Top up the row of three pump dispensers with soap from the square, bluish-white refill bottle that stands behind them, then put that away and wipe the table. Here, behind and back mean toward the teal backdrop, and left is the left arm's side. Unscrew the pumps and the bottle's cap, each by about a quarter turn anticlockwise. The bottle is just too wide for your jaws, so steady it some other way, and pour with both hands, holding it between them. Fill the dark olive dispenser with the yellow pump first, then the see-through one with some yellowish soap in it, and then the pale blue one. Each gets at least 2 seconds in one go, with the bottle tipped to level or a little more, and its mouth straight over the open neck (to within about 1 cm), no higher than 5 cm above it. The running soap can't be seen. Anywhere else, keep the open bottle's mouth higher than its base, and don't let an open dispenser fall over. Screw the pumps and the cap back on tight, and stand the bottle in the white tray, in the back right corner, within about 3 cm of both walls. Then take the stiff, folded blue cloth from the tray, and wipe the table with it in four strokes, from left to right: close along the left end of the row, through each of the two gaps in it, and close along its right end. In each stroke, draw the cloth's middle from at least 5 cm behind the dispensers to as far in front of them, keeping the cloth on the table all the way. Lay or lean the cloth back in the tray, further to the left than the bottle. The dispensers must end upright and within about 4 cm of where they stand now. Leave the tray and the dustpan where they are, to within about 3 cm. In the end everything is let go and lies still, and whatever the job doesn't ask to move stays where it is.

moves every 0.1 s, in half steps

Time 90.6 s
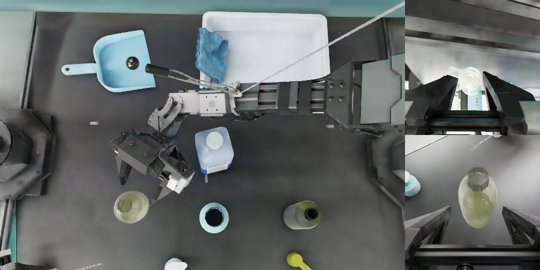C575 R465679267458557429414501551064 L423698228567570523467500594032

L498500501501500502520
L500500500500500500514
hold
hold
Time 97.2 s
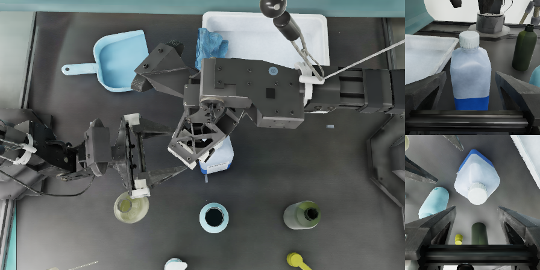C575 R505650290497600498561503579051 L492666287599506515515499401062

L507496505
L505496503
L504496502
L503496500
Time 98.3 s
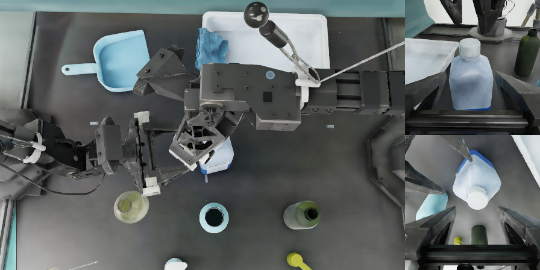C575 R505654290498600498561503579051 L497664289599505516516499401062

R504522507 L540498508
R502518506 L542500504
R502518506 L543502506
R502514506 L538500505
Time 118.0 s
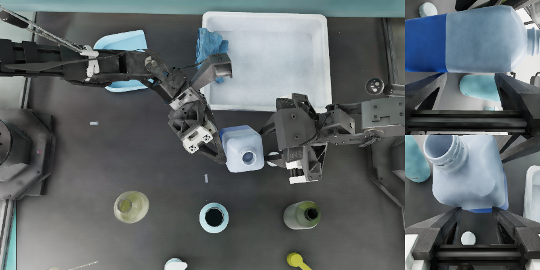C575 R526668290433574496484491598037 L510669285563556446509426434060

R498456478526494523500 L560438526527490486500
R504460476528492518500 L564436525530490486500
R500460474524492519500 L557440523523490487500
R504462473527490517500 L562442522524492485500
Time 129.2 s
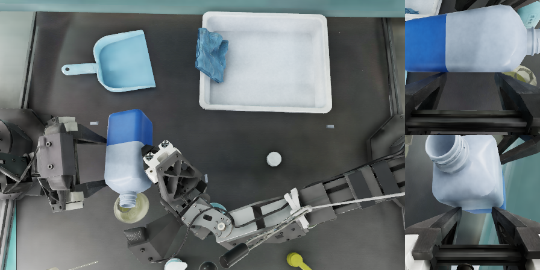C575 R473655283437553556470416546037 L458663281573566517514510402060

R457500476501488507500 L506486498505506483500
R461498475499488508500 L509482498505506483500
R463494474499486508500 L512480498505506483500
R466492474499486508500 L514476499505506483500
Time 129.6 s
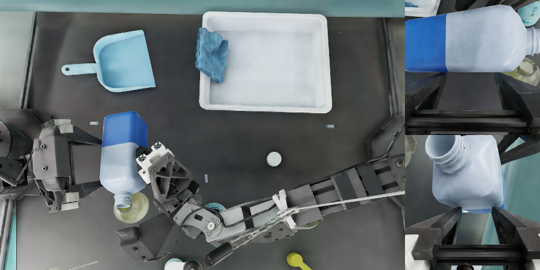C575 R471658283437553557470416545037 L455666281574565518515510402060

R467492473499488508500 L516474497506506485500
R467490473500488510500 L515476496506506485500
R467492473501486507500 L515478496505506483500
R470490473499488508500 L517476496505506483500
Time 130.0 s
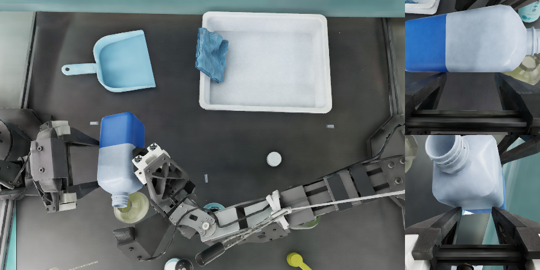C575 R469660283437553557469416545037 L454668281574565518515511402060

R472484472499488508500 L520470496503506485500
R474482472500488510500 L523466497504506486500
R477480472500488510500 L525464495504506486500
R477480472500488510500 L525464495503506485500
R477480472499488511500 L526464494503506485500
R477480472500488510500 L525464495503506485500
R477480472500488510500 L525464495503506485500
R477480472499488511500 L525464495503506485500
R477478472499488511500 L526464494503506485500
R480482472503488510500 L526466497510508487500
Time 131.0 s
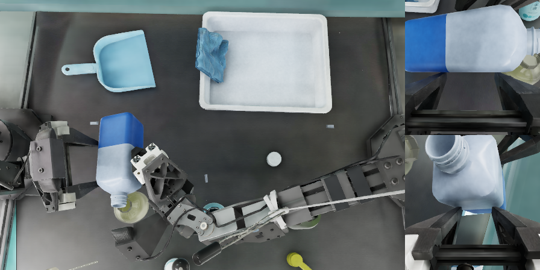C575 R469660283437553557469416545037 L453668281574565519515511402060

R481488474509488508500 L526468497517508489500
R483484473518486509500 L529460497525508487500
R484480471522486508500 L533450493529508484500
R486478467518488509500 L535448489521508485500
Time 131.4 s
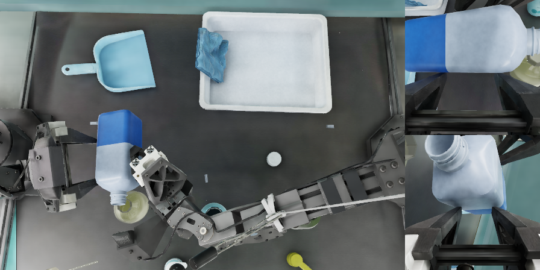C575 R468659284437548561469412536037 L453668283573563526514522404060

R486476470520488509500 L537444488523508484500
R484472471523490509500 L535444487526510484500
R484468471526490510500 L534440485530510483500
R482466471529490510500 L534440482530510483500
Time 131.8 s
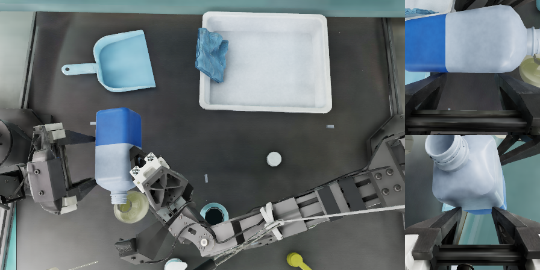C575 R468657284436538567470408523037 L453666284573560534514536408060

R483470473523488509500 L535442479526510484500
R484474474518488509500 L535446479520510484500
R483478476512490508500 L535452479515510483500
R484482477506490508500 L535456479509510482500
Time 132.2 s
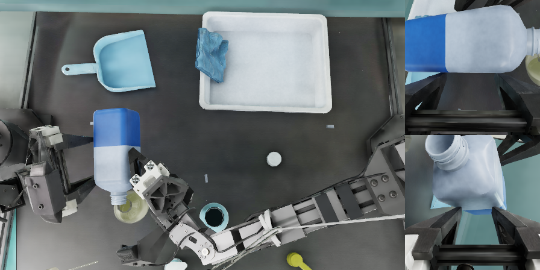C575 R468655283436531570470406514037 L453664284572557540513545412060

R482482478504490507500 L535456479505510483500
R482482478501490507500 L535456479503510482500
R482484478501488507500 L535456479503510482500
R484484480501490507500 L535456479503510482500
R482486478501490507500 L533458481503510482500
R482484478501488507500 L535458479502510483500
R484484480501490507500 L535458479502510483500
R484484480501490507500 L535458479503510482500
R482486481501490507500 L535454479503510482500
R482486481501490507500 L536454481502510480500
R483486483499490506500 L536454481502510480500
R483486483499490506500 L535454479502510480500
R484486480501490507500 L536454481502510480500
R482486478501490507500 L536454481502510480500
R484486480499490506500 L536454481502510480500
R482488481499490506500 L536454481502510480500
R484488480499490506500 L535454479502510480500
R484484480501490507500 L536454481502510480500
R482486478501490507500 L536454481502510480500
R482486481499490506500 L536454481502510480500
R482486481499490506500 L535454479502510480500
R482486481499490506500 L536454481502510480500
R482480481495490507500 L533454483498510481500
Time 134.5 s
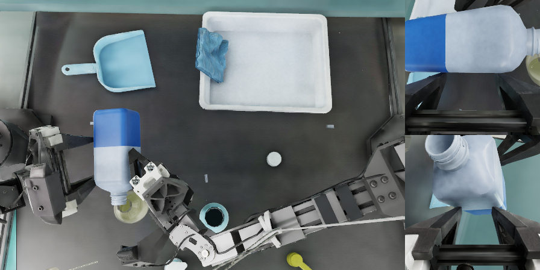C575 R468655283436530571470406514037 L453664284573556540513546412060

R483472483489490509500 L532454489492508481500
R483474485482488510500 L529458492485506481500
R483474488476488509500 L527464496480506482500
R483480488469488507500 L526468497475506482500
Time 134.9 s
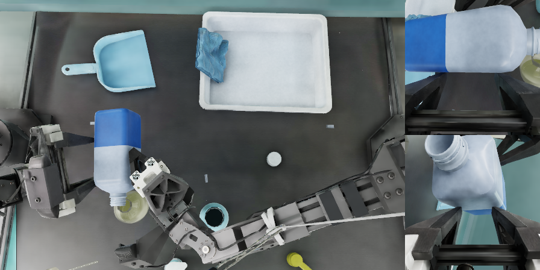C575 R469655283436538567471407524037 L453663283573559533513536408060

R483480485467488507500 L527470498470504483500
R482478481464488506500 L527470496469504484500
R483480476462486508500 L527468496467504485500
R489482470462486508500 L533456493468504483500
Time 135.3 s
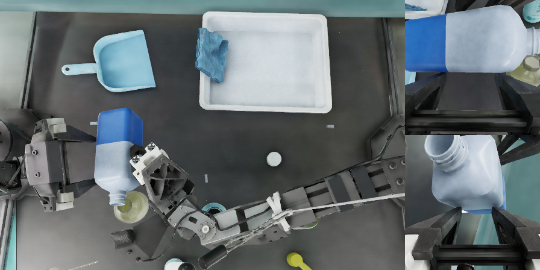C575 R469656284437552558469415542037 L454664282574564521514515402060

R497482468465488508500 L541442490466504481500
R512470464472488510500 L556434490476504486500
R524458460479488512500 L568426491484504490500
R542454460490490516500 L586420492491504492500
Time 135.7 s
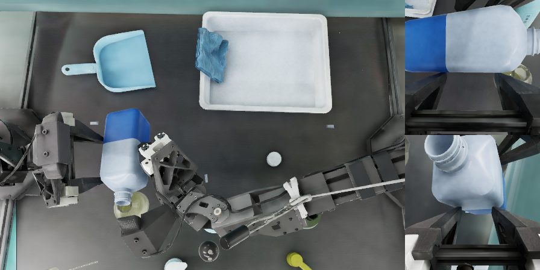C575 R474653284436558550471421554037 L458661281572568511513502401060

R552454460498490520500 L600420493498504494500
R535462461501490517500 L583430494500502490500
R539466463504490517500 L587436496502504490500
R552470465506490521500 L601440500505504493500
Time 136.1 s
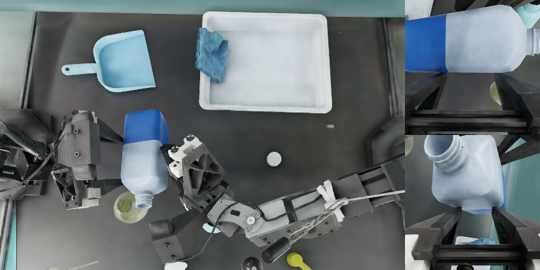C575 R484651282434554552477420555037 L468657280568573510511503401060

R543470470505490519500 L594442501504504492500
R546476470508490519500 L598444503505502493500
R554476471509490521500 L605446502506502495500
R543476473508490519500 L595446505505502491500
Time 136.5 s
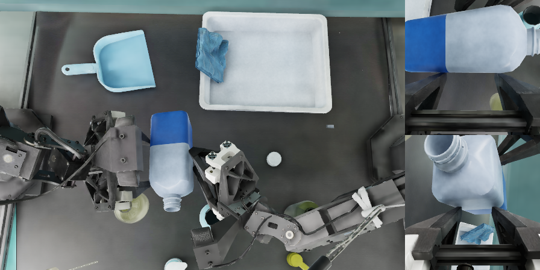C575 R495650280431548554484417553037 L479656279562577511509507401060

R541482474508490519500 L595454505505502491500
R541486477508490519500 L593462507505502491500
R538490477507490518500 L592462508504500489500
R526490478507490518500 L580464507503500487500
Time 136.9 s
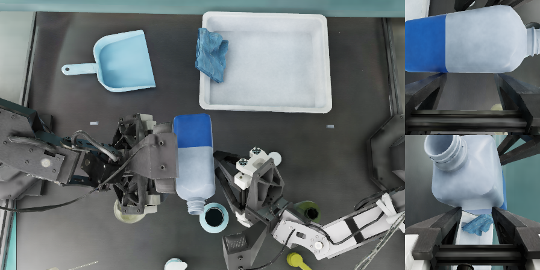C575 R505652279429542556489414551037 L488657278558580513507510401060

R518490480505490516500 L573468507503500487500
R512490480506488513500 L567466510503500485500
R505486481506488513500 L561466512503500485500
R500484482504490512500 L556462511502502483500
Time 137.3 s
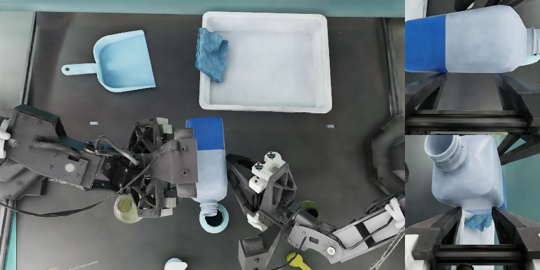C575 R509655279428539557492413549037 L493659278556582514507512401060

R496484483504490512500 L551460512500500482500
R493486482505488509500 L550462511500500482500
R492490481505488509500 L550464511500500482500
R492492481505488509500 L550464511500500482500
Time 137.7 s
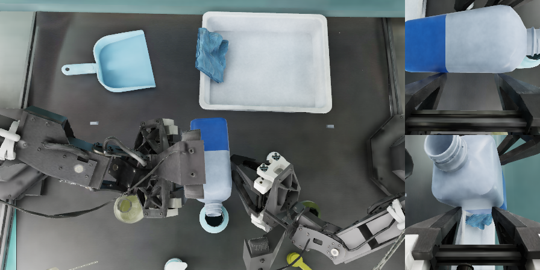C575 R511656279428539557493413549037 L494660278555582514506512401060

R488488482505488509500 L546460512500500482500
R485484481505488509500 L543458511500500482500
R483482483505488509500 L541456513501500479500
R482484481504488507500 L540454511501502479500
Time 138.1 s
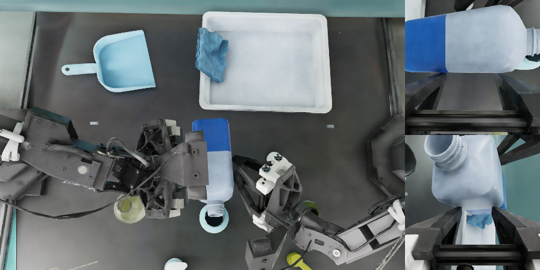C575 R512657279427538557493413549037 L495661278555583514506513401060

R482482481504488507500 L539456512500502482500
R482482481504488507500 L540456511499502480500
R482482481504488507500 L539456512499500480500
R482482481504488507500 L540454511499500480500
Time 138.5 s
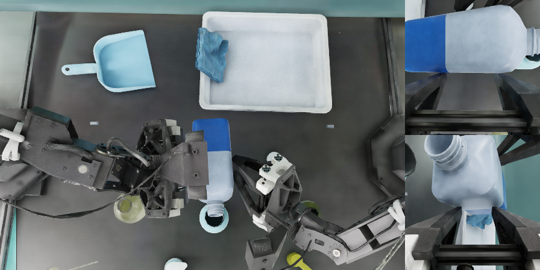C575 R512657279427538557493413549037 L495661278555583514506513401060

R482482481504488507500 L540454511499500480500
R482484481504488507500 L540456511499500480500
R482486481509488508500 L540454508505500478500
R479486481514488507500 L542450507509502477500
R479482481522488508500 L542446507519502479500
R479478478529488507500 L541442506525502480500
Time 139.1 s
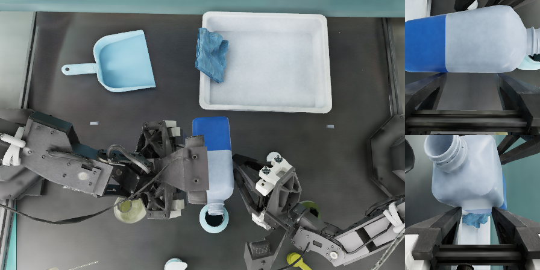C575 R512657280428533561494410542037 L495660279554581520506520402060

R481472477532486507500 L541436503528504480500
R480468475530486509500 L541434503528504480500
R480468475532486510500 L540432501529504479500
R478468474533486509500 L540434498530504480500
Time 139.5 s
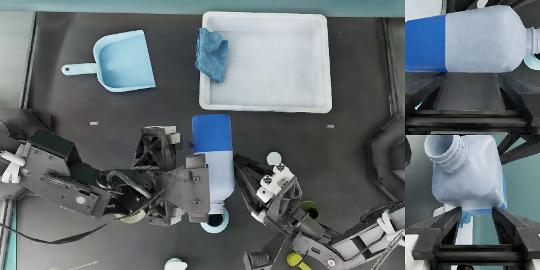C575 R512654279428522565495404527037 L495658279554577533506536407060

R480472472526486507500 L540436498525504480500
R480474472521486506500 L541440500519504479500
R480478475514486507500 L540446501512506480500
R480482475508486506500 L538448500506506479500
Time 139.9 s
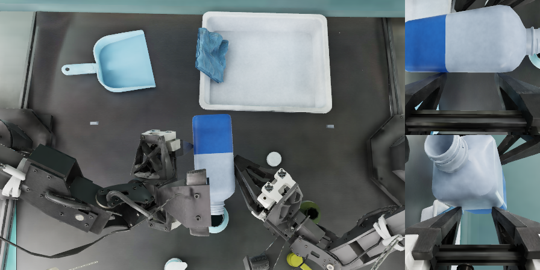C575 R512652279428516567495402518037 L495656279554574540506545411060

R480484475505484506500 L540450501504506479500
R478484474505484506500 L538450500502506480500
R480486475505484506500 L540450501502506480500
R480486475505484506500 L540452501502506480500
R480486475505486506500 L540452501501504479500
R480484475505486506500 L540452501501504479500
R478482474505484506500 L540452501502506480500
R478480474505484506500 L540454501502504480500
R478478474505484506500 L540450501502504480500
R478480474505484506500 L540452501502506480500
R478480474504484507500 L538452502502506480500
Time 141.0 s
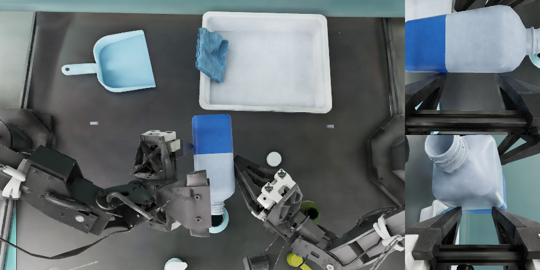C575 R512652279427515567495402517037 L495656279553574541506545411060

R478480474504484507500 L540452501502506480500
R478480474504484507500 L540452501502506480500
R478478474504484507500 L540452501502506480500
R478480474504484507500 L540452501502506480500
R478480474504484507500 L540452501502506480500
R478480474504484507500 L540452501502506480500
R478480474504486507500 L540452501502506480500
R478480474504484507500 L540452501502506480500
R478480474504484507500 L540452501502506480500
R478480474504484507500 L540452501502506480500
R478480474504484507500 L540452501502506480500
R478476476499486508500 L536452506496504480500
R478470476494486508500 L534452511494504479500
R477470478485486510500 L533456509485504479500
R475468482478488511500 L530456512479504478500
R472468482470488511500 L529460510472504479500
